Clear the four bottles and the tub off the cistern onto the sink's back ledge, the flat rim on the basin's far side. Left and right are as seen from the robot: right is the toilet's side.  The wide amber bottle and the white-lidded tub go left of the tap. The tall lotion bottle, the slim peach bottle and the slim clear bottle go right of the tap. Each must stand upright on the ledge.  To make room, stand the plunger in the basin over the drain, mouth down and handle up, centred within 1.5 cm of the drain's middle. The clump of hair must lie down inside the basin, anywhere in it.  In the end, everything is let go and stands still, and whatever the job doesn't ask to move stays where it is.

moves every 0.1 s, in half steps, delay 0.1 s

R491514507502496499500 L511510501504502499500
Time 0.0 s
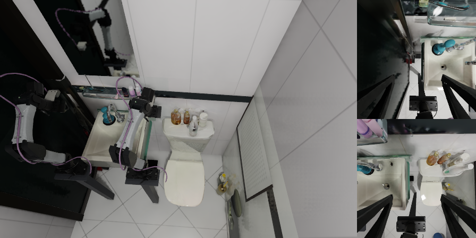C556 R458719412503589546600500493090 L320717419502588548600500496090

R481528514504494501500 L522522504508504500500
R467550524508488500500 L536536504514508498500
R453556534515484500500 L548538510520510499500
R442564547523480500500 L557542518529510498500
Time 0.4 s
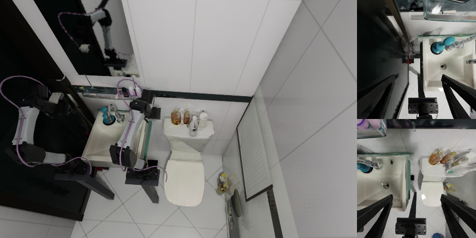C556 R455726413501590544600500497090 L324723418504588548600499493090

R437570559529480500500 L565548526534512497500
R432578569532478502493 L571556530540512495500
R428576576534476503493 L575556538543512492500
R427574582536476504484 L574548542545510492500
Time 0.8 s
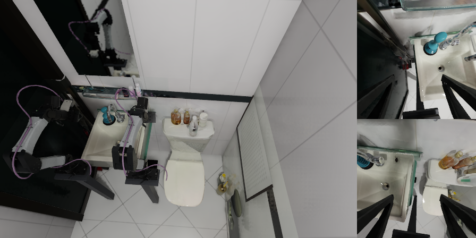C556 R445743417495587549599500510085 L336736417511582556598499482090

R424572587539476506487 L571538547545508490500
R423578588538474508480 L563526541545508490494
R418578587536474509486 L558518536542506488494
R419570582536472511481 L550508532540504487494
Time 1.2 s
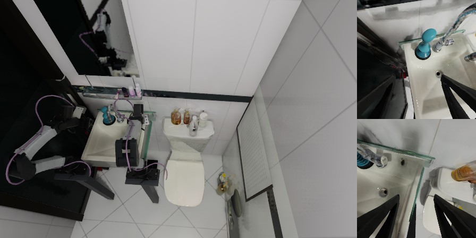C556 R434761426487582556597499523061 L347750419519574565596499473086

R418560581539472512487 L546502533536504488500
R428548576537474513487 L539500543532502489500
R433538572534476511493 L537500552526502491500
R444522567529482509500 L531500558521500492500
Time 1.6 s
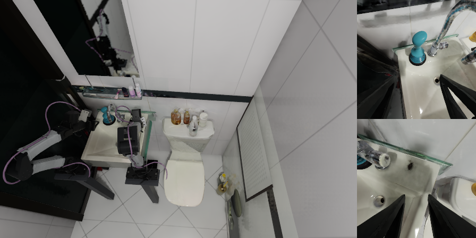C556 R424777434478576561594501534041 L354755422525565572595500468082

R451516561525486508500 L526498557517498493500
R462506550519488507500 L519490547515498494500
R469502544516492506500 L517488539513498494500
R477488535514492505500 L512480528511498495500
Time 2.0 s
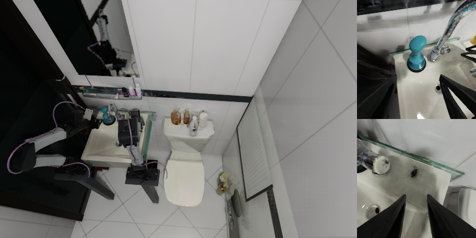C556 R419784440473572564592500538039 L358759428526562574595500468082

R479480529512494505500 L508480521509498495500
R481480522509494504500 L506478515510498497500
R484484517507494502500 L506478513510498497500
R483486515507494502500 L506480513508498498500
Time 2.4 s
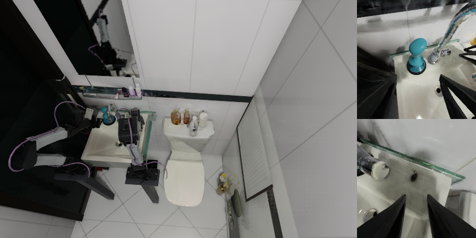C556 R418783442473570566592500539039 L358759430526560575595499468082

R483488513505494503500 L505482511505500496500
R486490510505494503500 L503484510
R491496507 L502486508
R496500501 L504490505
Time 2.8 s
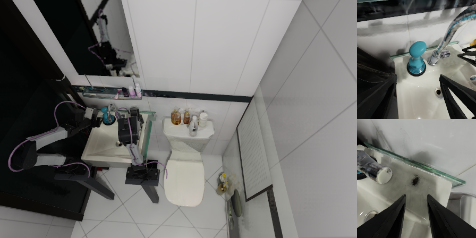C556 R417782444471568568592500540039 L359757431526559577595500468082

L502496501
hold
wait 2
R492516517 L508508523
R484532533 L514514544
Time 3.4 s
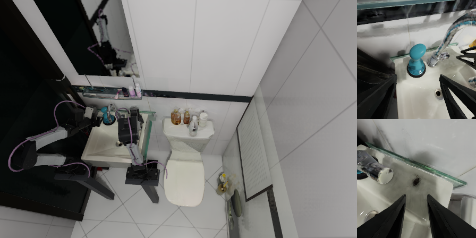C556 R416782444470567567591500541039 L359756432526558577595499468082

R481544543 L521518561
R483544542 L521514567504500499500
R488532539 L519508563506500498500
R490522538504506501500 L516504560508500498500
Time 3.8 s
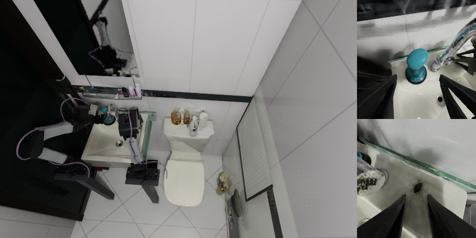C556 R413790450468569565590500543039 L362761440525560576595499468082

R494514531504506501500 L514502550506500498500
R498512523502506499500 L512502542
R504508513500508500500 L509502531
R507508504499508498500 L504504522
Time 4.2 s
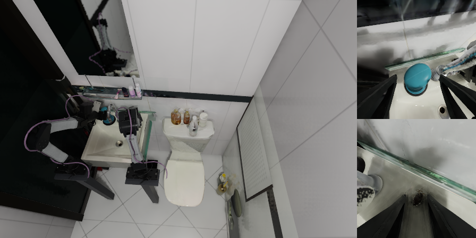C556 R410792455468567567590500544039 L365762448526559577595499469082

R508508498498506499495 L501504512
R508508498498506499495 L498504507
R507508496498506499494 L497504503
R507508496498506499494 L496504501
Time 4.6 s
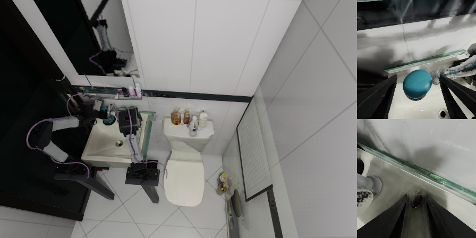C556 R410792455468567567590499543034 L366762450526558577595499469082

R507508496498506499494 L496504501
R505508496 L498506499
R505508495 L498506499
R502508493 L499504498
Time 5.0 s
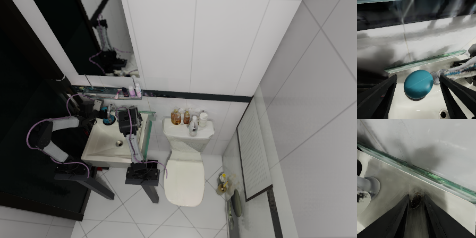C556 R411792456470567568591499541028 L365762451526558578595499469082

R502508493 L499504498
R502508493 L499504498
R502508493496500501495 L499504498
R502506493496498501495 L499504498
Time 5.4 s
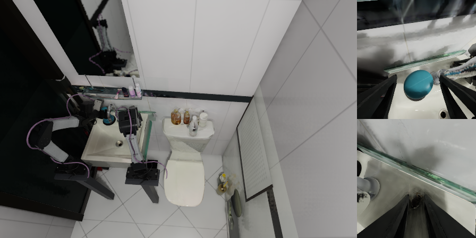C556 R411792456470566568591499541027 L366762451526558577595499469082

R502506493496498499494
R503506495498500499494
R503506495498500499494
R503506495498500499494
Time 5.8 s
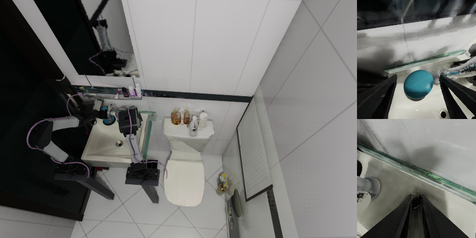C556 R411792456469566568591500541018 L366762451526558577595499469082

R503506495498500499494
R503506495498500499495
R503506495498500499495
R505506496498500499495
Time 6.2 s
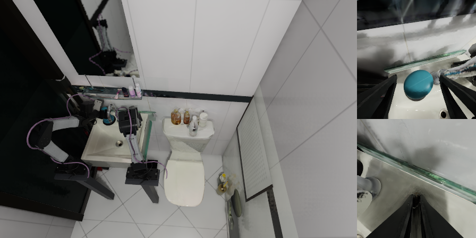C556 R410792456469566568591500542012 L366762451526558577595499469082

R503506497498500499495
R506490490498500499507
R506476486
R509468481
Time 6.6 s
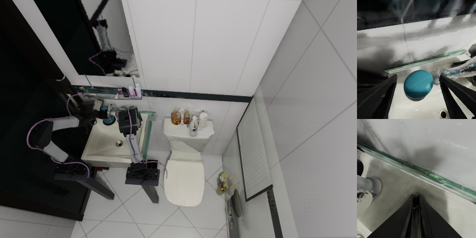C556 R411792455469566568591500542011 L366762451526558577595499469082

R507460481
R505456488
R503450497506500500500
R503446503511500501500
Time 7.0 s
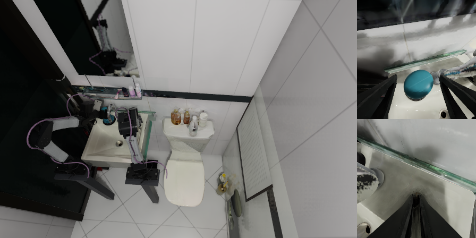C556 R412792450471571564591501541011 L366762451526558577595499469082

R501442510513500503500
R499436513516498504500
R498432517518498505500
R498434521518498505500
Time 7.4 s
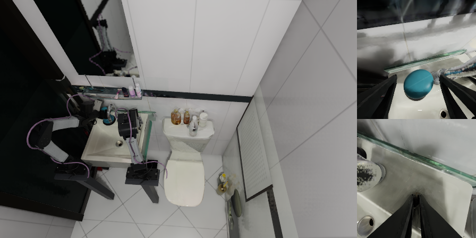C556 R413791447472573562591501541011 L365763451526558577595499469082

R494440524518498505500
R493444527518498505500
R493446527518498505500
R491444527518498505500
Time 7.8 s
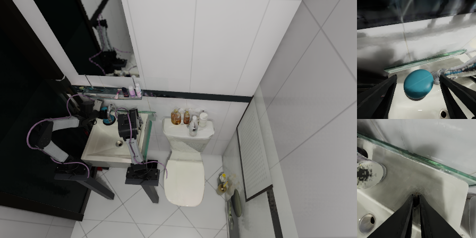C556 R414791446472574562591501540011 L365763451526558577595499469082

R491444529518498505500
R493448527518498505500
R492462523514498505500
R493476519509498504500
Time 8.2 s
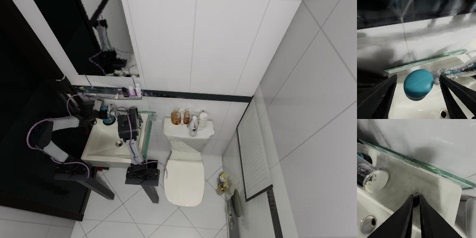C556 R414786448471570565591500540011 L365763451526558577595499469082

R493486512507498502500
R494490510
R496492507
R497496505
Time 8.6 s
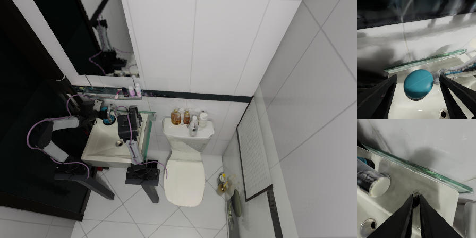C556 R413784449470568567591499541011 L365763451526558577595499469082

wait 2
R499504498
R501504498
R501504498
R501504498
R499504498
R501504498
R501504498
R501504498
R499504498
R501504498
L500500500500500500460
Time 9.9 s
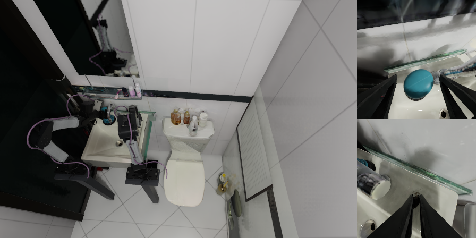C556 R413783450470567568591499541011 L365763451526558577595499469082

R501504498 L500500500500500500460
R499504498 L500500500500500500460
R499504498 L500500500500500500460
R501504498 L500500500500500500460
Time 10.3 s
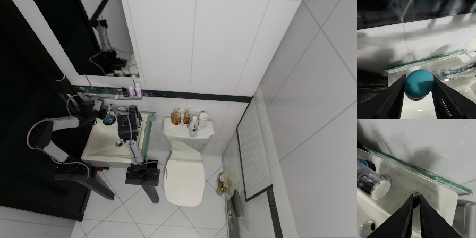C556 R413783450470567568591499541011 L365763451526558577595499469046

R501504498 L500500500500500500460
R499504498 L500486500
R499502498 L500472500
L500460500
L500448500
L500450500
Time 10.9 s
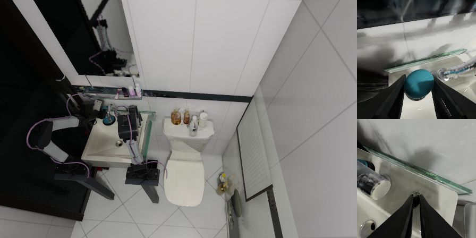C556 R413783450470567568591499541011 L365762450525560576595499469046

L501452504506500498490
L502456508508500498490
L503456512510500497490
L504452513512500497490
